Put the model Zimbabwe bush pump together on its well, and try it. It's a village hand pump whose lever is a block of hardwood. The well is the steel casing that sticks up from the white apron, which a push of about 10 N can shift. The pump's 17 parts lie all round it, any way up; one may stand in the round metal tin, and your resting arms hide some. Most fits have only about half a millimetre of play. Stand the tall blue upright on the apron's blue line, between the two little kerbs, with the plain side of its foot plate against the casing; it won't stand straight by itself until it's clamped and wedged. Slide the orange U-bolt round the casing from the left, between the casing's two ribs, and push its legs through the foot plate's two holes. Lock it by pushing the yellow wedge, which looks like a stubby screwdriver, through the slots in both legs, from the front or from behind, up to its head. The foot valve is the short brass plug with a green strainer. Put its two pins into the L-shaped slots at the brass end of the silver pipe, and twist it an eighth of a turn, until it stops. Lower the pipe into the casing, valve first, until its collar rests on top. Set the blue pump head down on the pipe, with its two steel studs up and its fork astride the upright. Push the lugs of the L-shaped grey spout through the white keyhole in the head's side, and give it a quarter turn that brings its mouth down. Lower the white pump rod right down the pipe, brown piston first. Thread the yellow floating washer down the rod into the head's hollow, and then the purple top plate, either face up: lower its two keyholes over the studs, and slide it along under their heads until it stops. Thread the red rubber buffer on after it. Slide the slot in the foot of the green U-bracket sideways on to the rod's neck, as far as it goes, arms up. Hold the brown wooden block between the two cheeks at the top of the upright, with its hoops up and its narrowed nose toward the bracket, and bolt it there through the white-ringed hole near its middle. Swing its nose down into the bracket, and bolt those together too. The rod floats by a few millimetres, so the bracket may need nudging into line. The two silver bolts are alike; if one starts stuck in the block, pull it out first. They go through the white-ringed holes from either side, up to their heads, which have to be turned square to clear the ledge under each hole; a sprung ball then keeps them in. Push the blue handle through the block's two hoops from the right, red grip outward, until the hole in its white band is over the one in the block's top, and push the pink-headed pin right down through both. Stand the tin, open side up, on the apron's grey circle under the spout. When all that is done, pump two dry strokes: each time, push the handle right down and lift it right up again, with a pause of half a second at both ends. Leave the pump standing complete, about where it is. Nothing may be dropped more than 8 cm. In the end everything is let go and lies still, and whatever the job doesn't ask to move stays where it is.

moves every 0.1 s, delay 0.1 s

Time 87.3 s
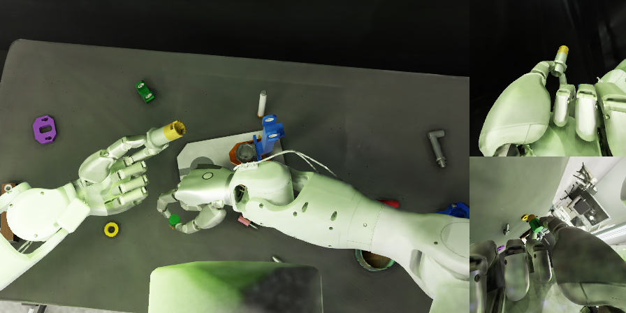C573 R472736288445573459560499420017e584681261 L467682310570436532565576509023e378661225

R538462513484522513490 L502534519510491504490
R532463513484523513490 L503541518515488505490
R527464514483523513490 L504545516518486506490
R519466514483523514490 L504541508519485506490
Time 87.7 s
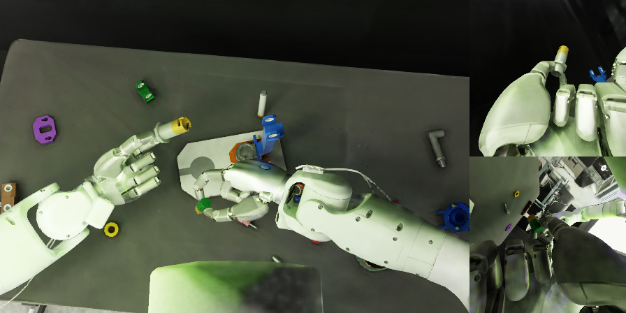C573 R487719293419549467531488406017e602679248 L467698318570435530556576534023e382669232

R513468514484523514490 L503535501519485506490
R506471514484522513490 L502527493518486506490
R500474514484522513490 L502520487518486506490
R495480511487518511490 L501513483516487505490
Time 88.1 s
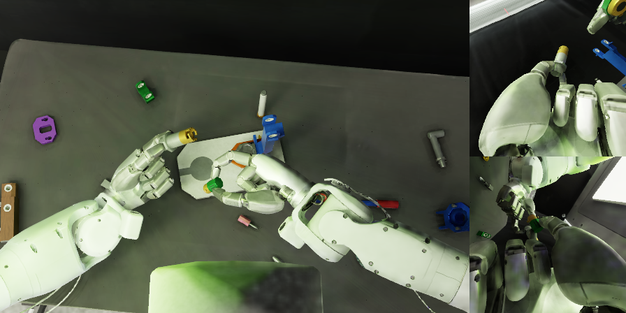C573 R491705299403523491502468405017e608680240 L468711317569432526539564566023e390681235

R492485508490514508490 L501508480513489504490e512545455
R493490505493509506490 L498507478511490504490
R495495503496505504490 L499505477510491504490
R498498502498503501490e498499504 L499500476509491503490
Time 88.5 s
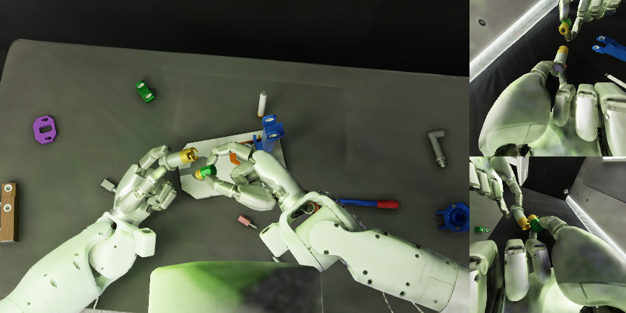C573 R489699303401511507489456411017e606683240 L468714309569431522523550583023e395696221

Re500496504 L500498475509492503490
L500498482506495502490
L499499489503497501490
L500499495e507505488
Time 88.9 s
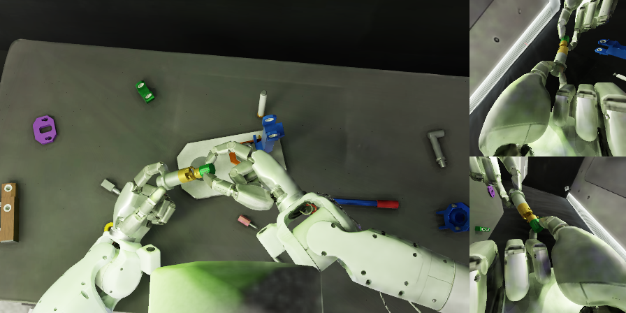C573 R489699303401510509488454412017e605683241 L467713300570431521513541590023e401704206

L500500498e504503494
hold
hold
hold
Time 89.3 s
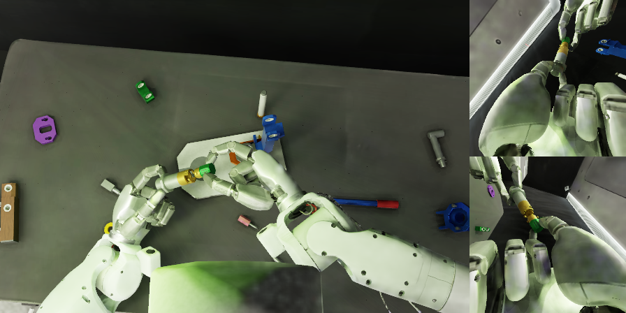C573 R489699303401510509488454412017e605683241 L467713299570431521512540591023e402705203

R499501499
R497502499
R497502499
R498502499500500499490
R498502499
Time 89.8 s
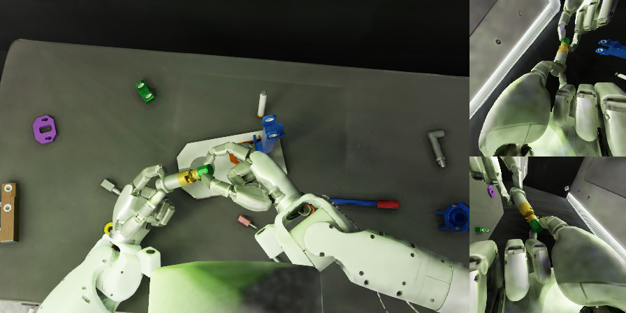C573 R488699303401511509487454412017e605683241 L467713299570431521512540591023e402705203

R497502500
R497502500
R498502499
R498502499
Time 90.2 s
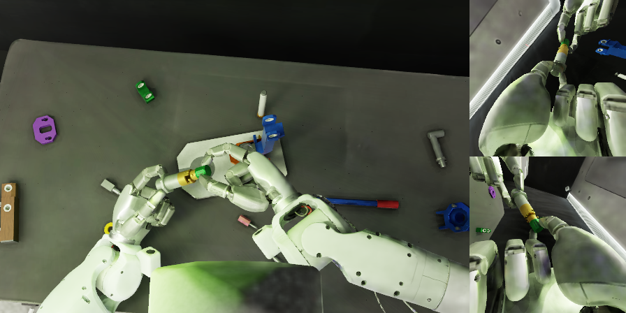C573 R487700302401511509487455412017e604684242 L467713299570431521512540591023e402705203

R497502500
R497502500
R497502499
R497502499
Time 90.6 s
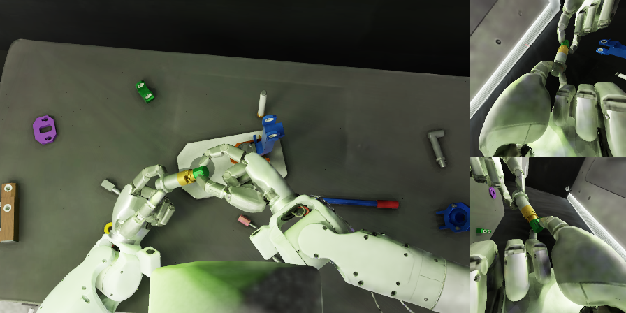C573 R486701302401511509487454412017e603684242 L467713299570431521512540591023e402705203

R497502500
R497502500
R497502499
hold
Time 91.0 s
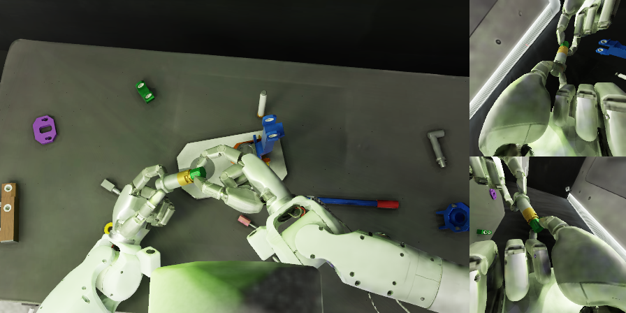C573 R484701302401511509487454412017e602685243 L467713299570431521512540591023e402705203

R499501500
R498501500
R498501500
R500500500
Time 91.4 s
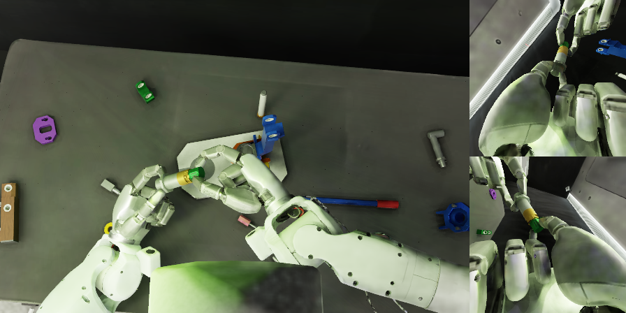C573 R484702302401511509487455412017e602686243 L467713299570431521512540591023e402705203

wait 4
R499500500505497501490 L500499500495503499490
R500500500510494502490 L500499500490506498490
R500501499511493502490 L501500499489507498490e497497488
R500501499510494502490 L501500499490507499490e500498487
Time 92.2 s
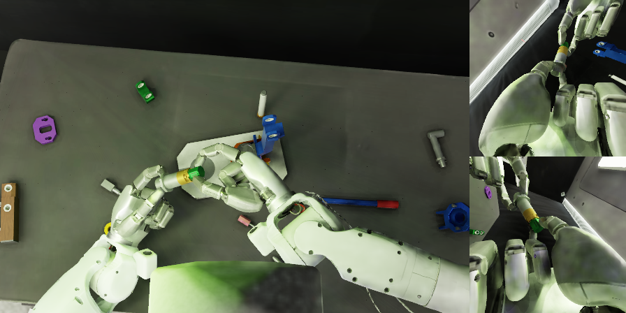C573 R484701302400509504493464407017e602686243 L467712299570433524518549586023e400703202

R499500499510494502490 L500500499490506498490
R499500499511493501490 L500500499489507498490
R500500500511493501490 L500500499489507498490
R500500500511493502490 L500500500489507498490
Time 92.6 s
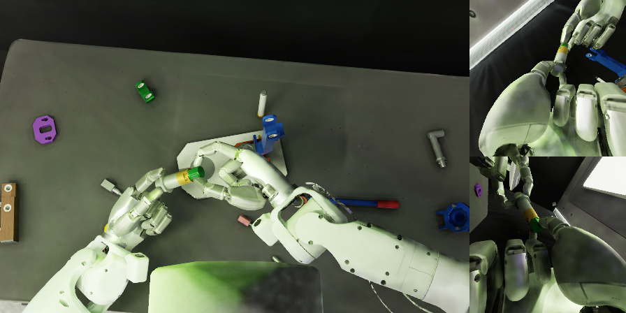C573 R484701302400507495503479402017e601686243 L467712299571435528527561574023e397700199

R500500500511493502490 L500500500489507499490
R500500499511493502490 L500499499489507499490
R500500500500500500490 L500500500500500500490
R500500500500500500490 L500500500500500500490
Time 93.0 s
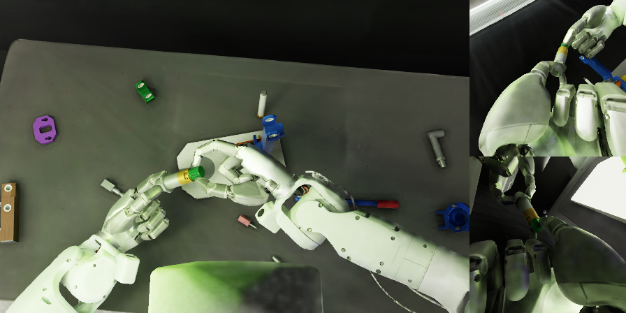C573 R484702302401507489511491401017e600687245 L467712299573438530533569564023e392696200

R501500500504498501490 L500499500496502499490
hold
hold
hold
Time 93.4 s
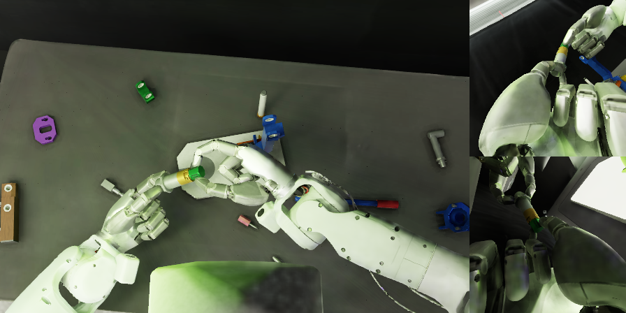C573 R484701302401506487512494401017e599687245 L467712299573439530534571561023e392696200

R500500500500500500517
R500500500500500500517
R500500500500500500513
hold
hold
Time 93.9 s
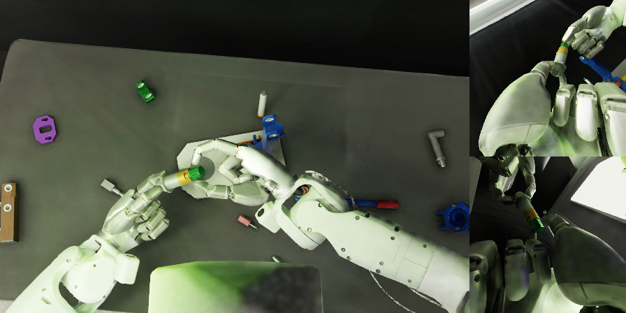C573 R484701302401506487512494401029e600687245 L467712299573438530535571561023e392696200

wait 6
R505497501
R511494502
R519490503500500499500
R525487504501500498500
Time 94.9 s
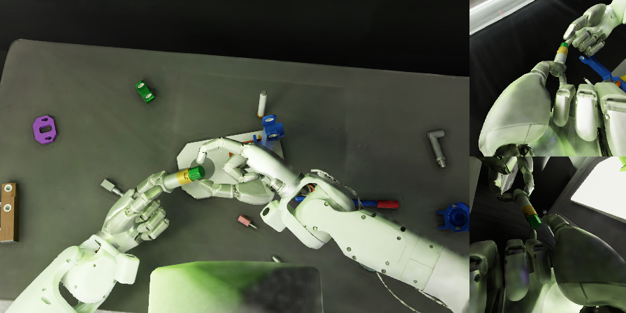C573 R487700303401506487513494401029e602684243 L467712299573438530534571561023e392696200

R530488504504499492500 L503499505502501503490
R532490502507498487500 L505497511503502507490
R540489503511498482500 L511494521505505515490
R547487503513497478500 L515492529508507521490
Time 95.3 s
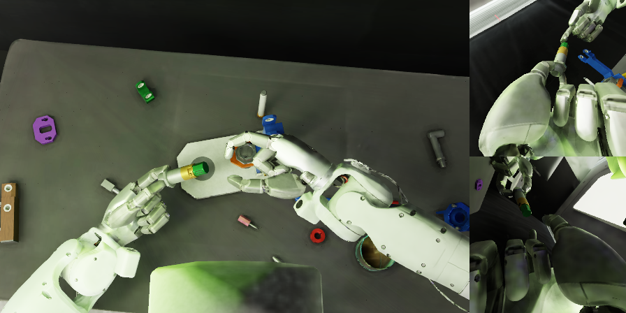C573 R501695303404522486515500401029e611675238 L469711303579444526530572563023e393696204

R545487503512497479500 L517491532510508526490
R541489503510498481500 L520492533511509529490
R533491503508498485500 L520493531511509530490
R526493502507498488500 L520495528511509530490
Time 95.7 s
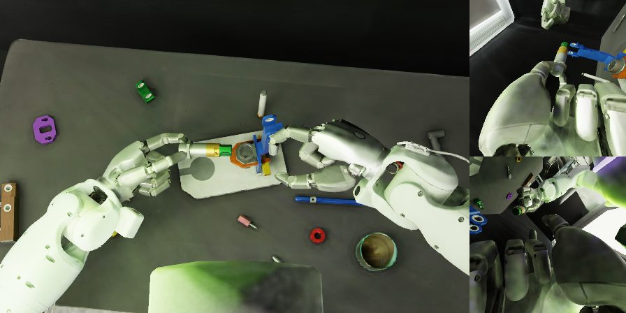C573 R520689303417555488521510403029e620661229 L479709317598484506507567574023e394695221

R516495501505499492500 L519497524511509529490
R509497501503500496500 L520497521511510529490
R505499500 L520499517511510530490e505483538
L520501514511509530490e505480537
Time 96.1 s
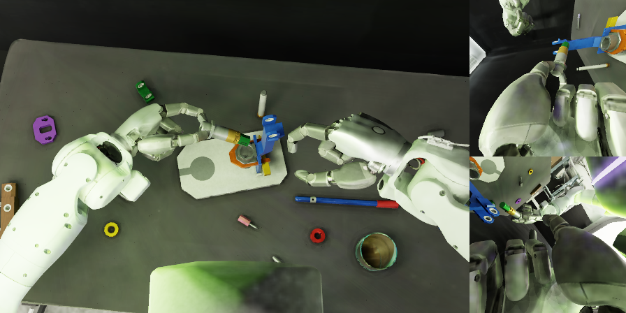C573 R525688304422562490523513404029e621658226 L486709325597523494492554584023e397692235

L518503511511509530490
L519505507511510530490
L519506504511509528490
L518507501510508526490e511480527
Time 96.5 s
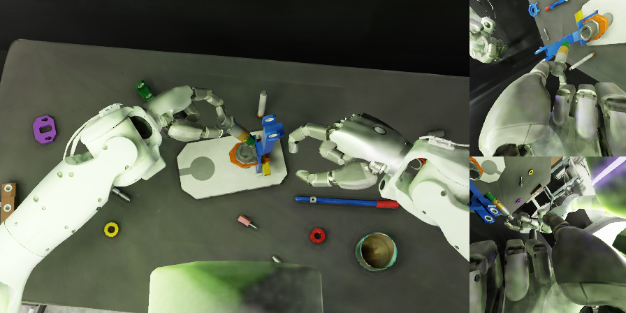C573 R525688303422562490523513404029e621658226 L494711329575565490485532593023e401683249

L515507498508507523490e503458531
L511505499508506520490
L508505499507505518490
L509504498507505516490
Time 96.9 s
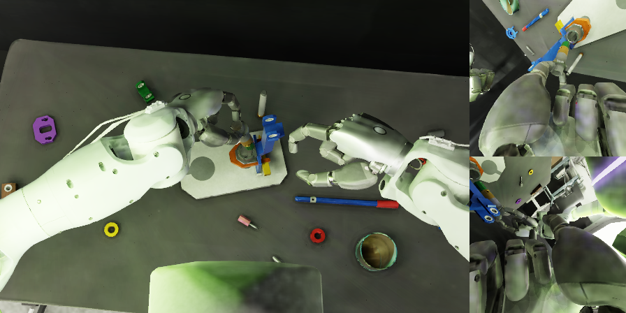C573 R525688303422562490523513404029e621658226 L500715327548587493487515598023e406665262

L509505496507505516490
L509507493506505516490
L507504495505504512490
L505503497504503507490
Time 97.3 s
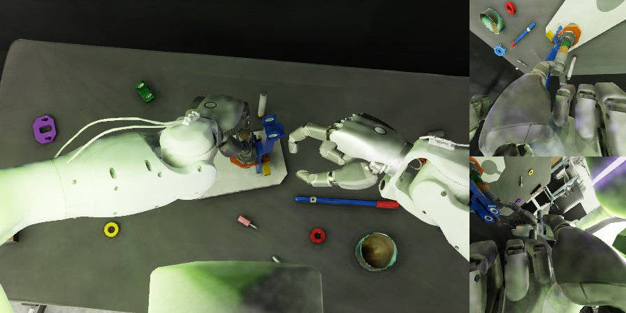C573 R525688303422562490523513404029e621658226 L504718325527596499492503600023e417640270

L503502499502501504490
L501500500e507492501
hold
hold
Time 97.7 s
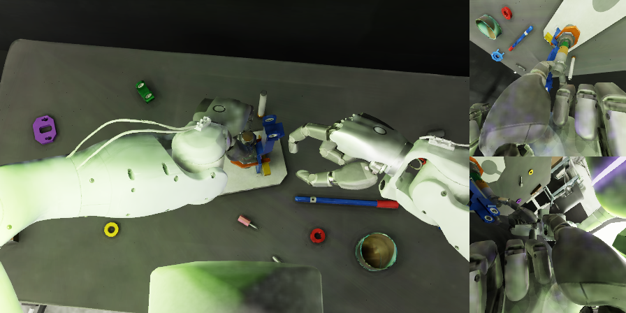C573 R525688303422562490523513404029e621658226 L505719324522598501494501600023e423634271

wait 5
L500501500500500499490
L500502500501500498490
L499503500
L499503500e512485500
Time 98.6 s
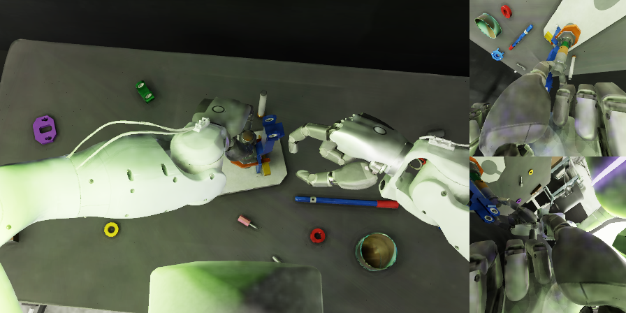C573 R525688303422562490523513404029e621658226 L505719324524597502494500600023e423634271

L500503500e516481501
L501502501
L500504500
L500504500e511490500
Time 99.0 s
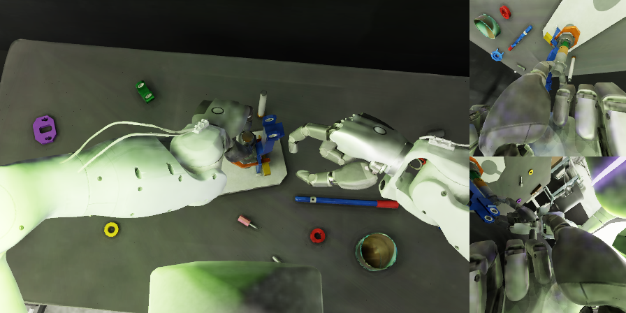C573 R525688303422562490523513404029e621658226 L505721324524597502494500600023e427630271

L500503500e515486500
L501501500
L501503500
L500504500
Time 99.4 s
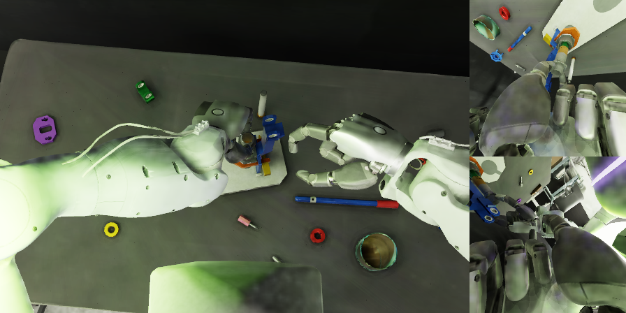C573 R525688303422562490523513404029e621658226 L505722324524597502494500600023e431626271

L500504499e514490500
L500503500e518487499
L501502501
L500503500
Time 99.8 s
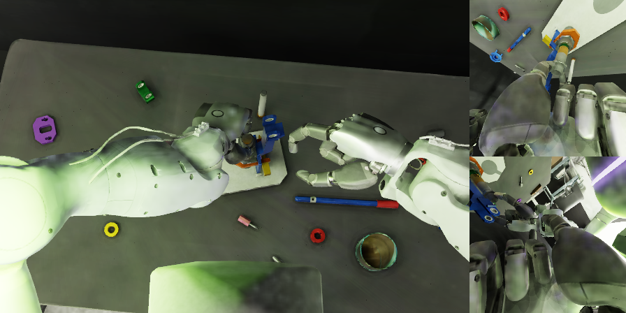C573 R525688303422562490523513404029e621658226 L505724324524597502494500600023e435624271

L500504500
L500504500e510496500
L500503499e511494500
L501502500
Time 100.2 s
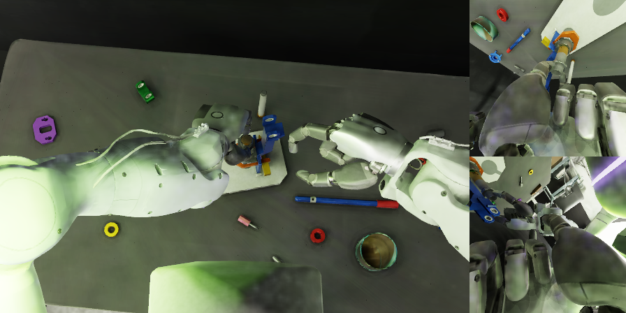C573 R525688303422562490523513404029e621658226 L504725324524597502494500600023e438624271

L501503500
L500504500
L500504500
L500503500
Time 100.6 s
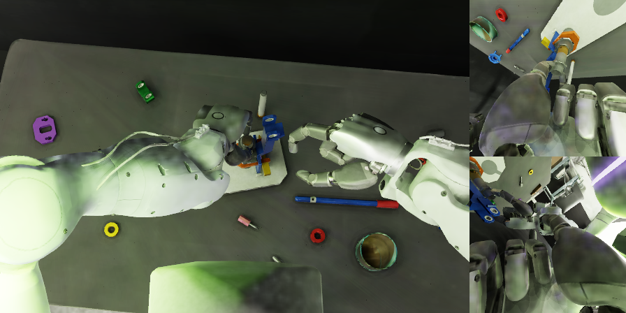C573 R525688303422562490523513404029e621658226 L505726324524597502494500600023e439624271

Le506497500
Le505496499
hold
hold
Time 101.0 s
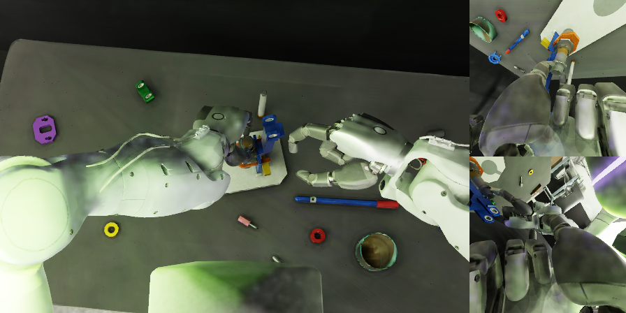C573 R525688303422562490523513404029e621658226 L505727324524597502494500600023e440623271

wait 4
L500503500
L501506500
L501508500
L500508500
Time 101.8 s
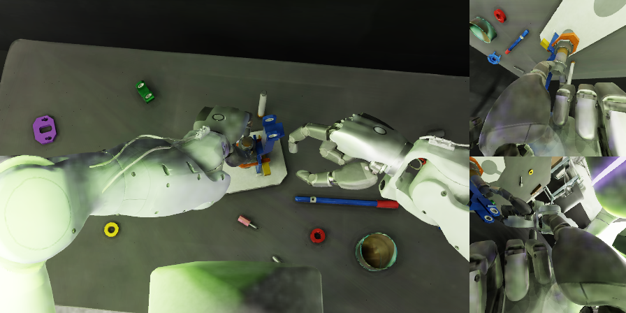C573 R525688303422562490523513404029e621658226 L505729324524597502493500600023e441625272

L500508500
L501508500
L501508500
L500508500
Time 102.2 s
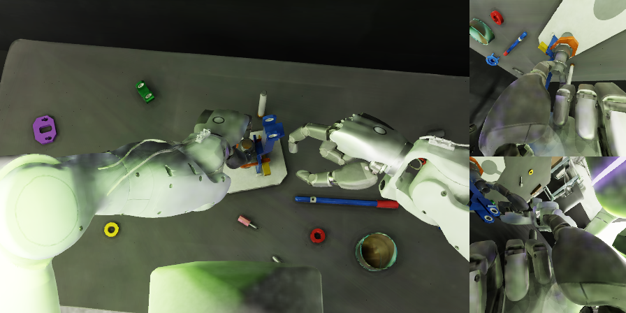C573 R525688303422562490523513404029e621658226 L505732324524597502493500600023e442627273

L500508500
L501508500
L501508500
L500508500
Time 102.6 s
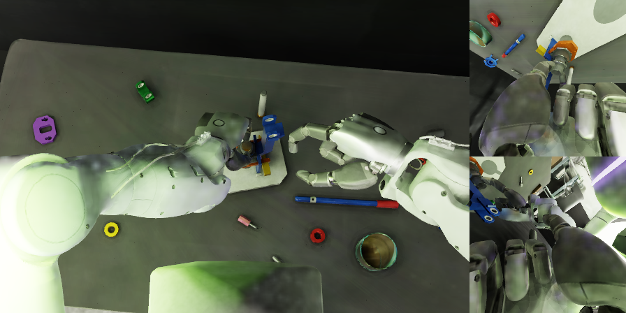C573 R525688303422562490523513404029e621658226 L505736325524597502493500600023e443630274

L500505500
L501503500
L501502500
L500502500
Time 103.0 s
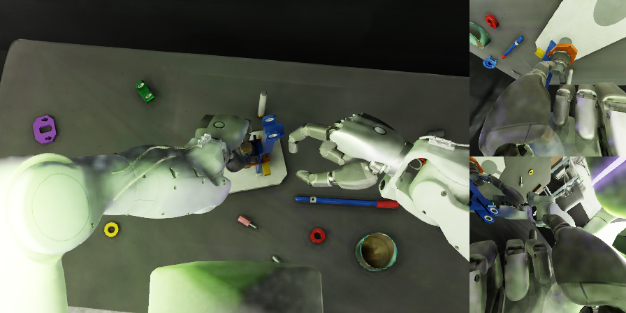C573 R525688303422562490523513404029e621658226 L505738325524597502493500600023e443631274

L500502500
L501502500
hold
L500500500
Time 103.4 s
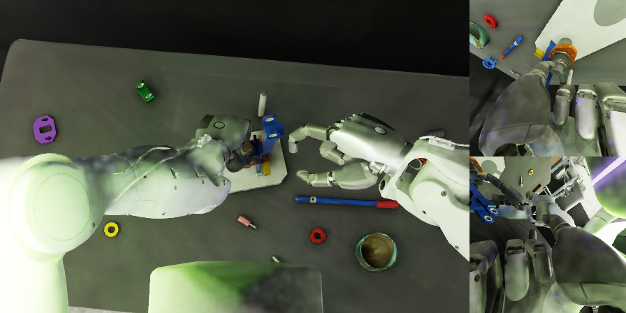C573 R525688303422562490523513404029e621658226 L505738325524597502494500600023e443632274

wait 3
L500500500500500500515
L500500500500500500515
L500500500500500500512
hold
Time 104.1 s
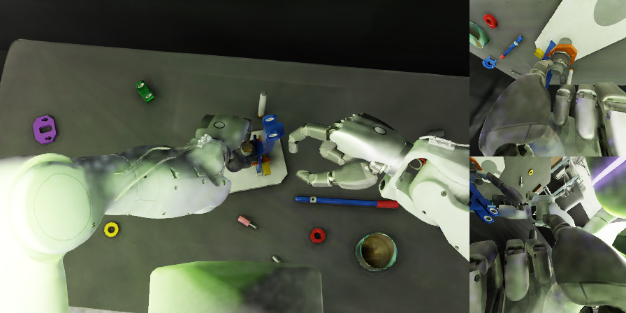C573 R525688303422562490523513404029e621658226 L505738325524597502493500600032e443632274

hold
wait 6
R501498500496501503500 L499495500
R503497501492502507500 L498490499
R508495505486504513508 L496484499
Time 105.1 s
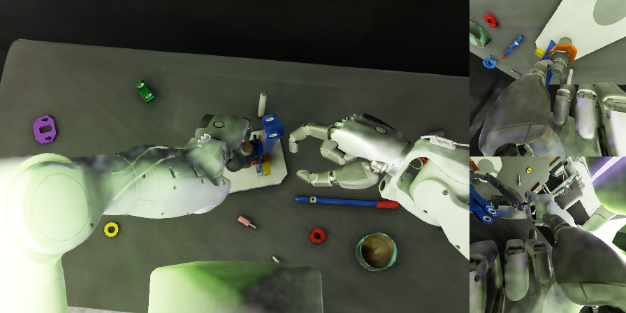C573 R526687303420559488522510403029e621658226 L505737325524597502494499600032e443631274

R512492507480505518508 L494479500
R514493512478506521509 L495483501
R514494516478506522507 L497490500
R516497517478505522508 L499496500
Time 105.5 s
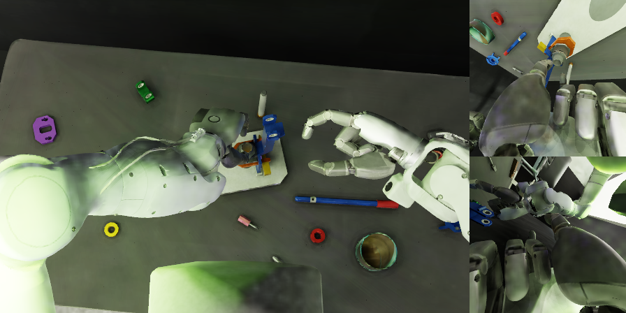C573 R531684308405528483514487402040e621660226 L503730325524597502494499600032e440625272

R518499518478504523505
R520501516479503524506
R522503515480503525505
R526505512481504526506
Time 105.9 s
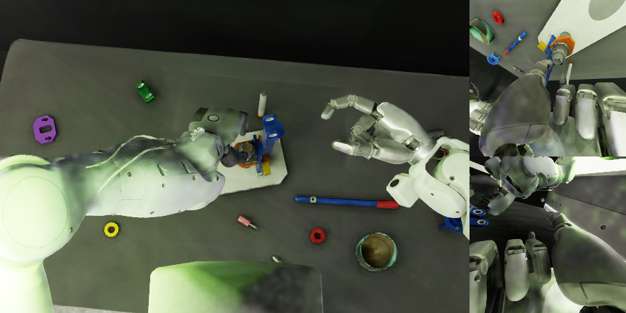C573 R542683316403480488520460411049e620665228 L503729325524597502494499600032e440625272

R529507510482504527505
R532510506484504528506
R534511503486504529505
R535512500488505529506e495521491
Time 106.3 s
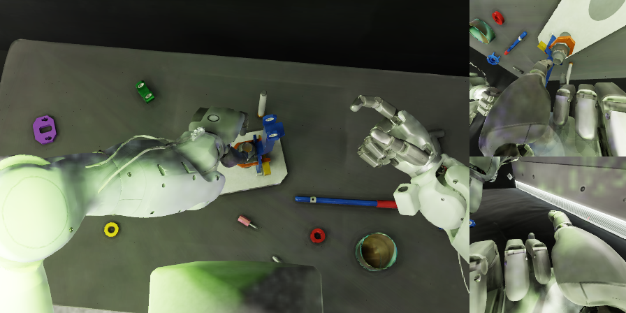C573 R554686318418443501533452418055e618670228 L503729325524597502494500600032e440625272

R535512497489506529505e496522488 Le504497499
R533513495489508530506 Le504497499
R531512494490509530505
R529512494491509529507
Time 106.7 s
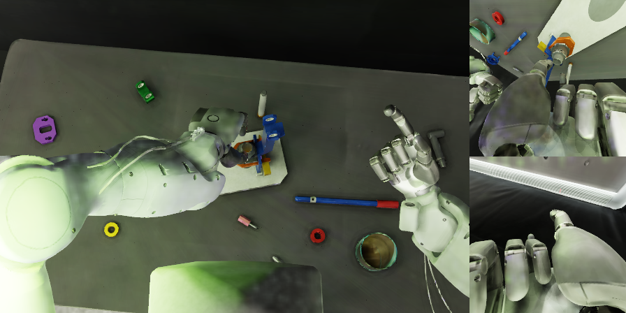C573 R569691316454413518545459421061e616678224 L503729325524597502493500600032e441624272

R527511495491510529505
R524513496491510530506
R522514497491510530505
R521517498491511529505
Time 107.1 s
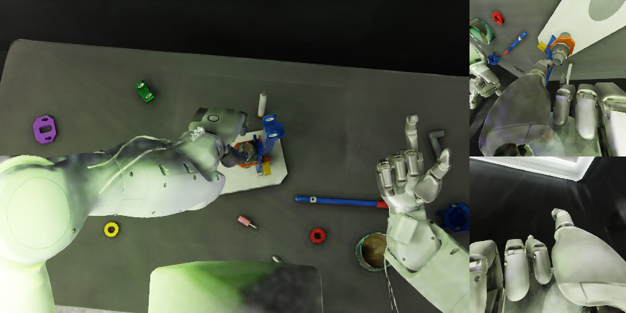C573 R581695314501406533549472417069e613686218 L503729325524597502493500600032e441624272

R520519498491511528500
R520523496491511529500
R521525495492511530500
R521529493493511530500
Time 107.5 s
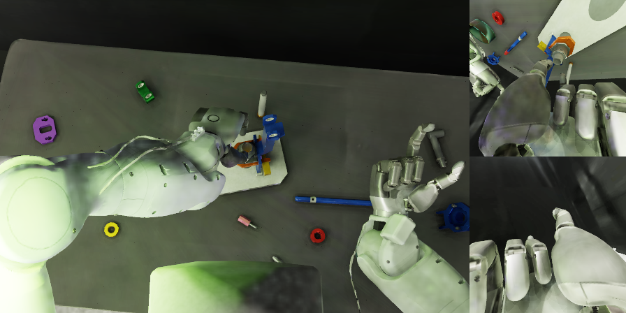C573 R591704313548421539544483412072e609693213 L503729325524597502493500600032e441624272

R521531491493511529500e487517485
R520535488493512529500e484519480
R519539484493512529500
R518540480495513529500
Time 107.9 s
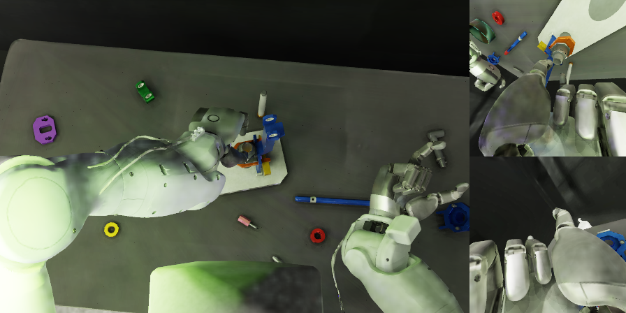C573 R600719308584456532533493406072e603700207 L503729325524597502493500600032e441624272

R517542476496514529500e480517475
R513541475496513526500e474520470
R510540474496512524500
R506530478498509518500
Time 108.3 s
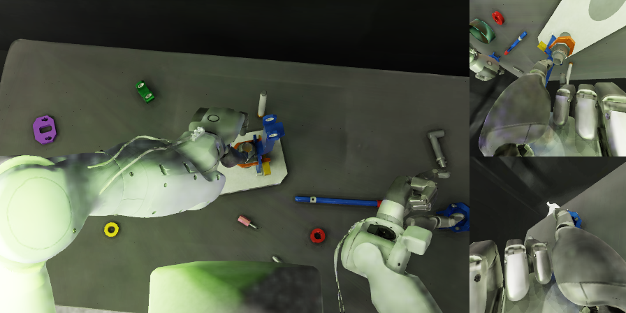C573 R607736297599496515514499401072e595706198 L503729325524597502493500600032e441624272

R504523482498507514500e476512479
R503516488498505509500e474512482
R501511492499504506500
R500505496500502503500
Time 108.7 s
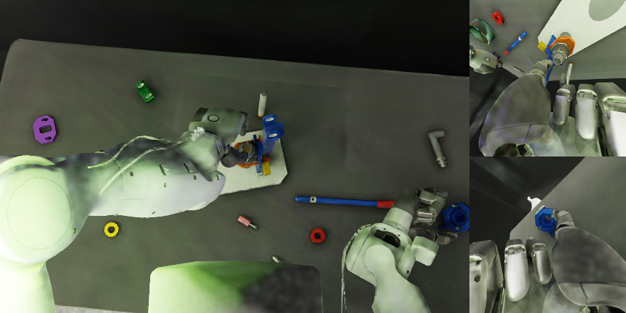C573 R608745291599515505505499400072e587710192 L503729325524597502493500600032e441624272

hold
hold
hold
R505505501
R509511501
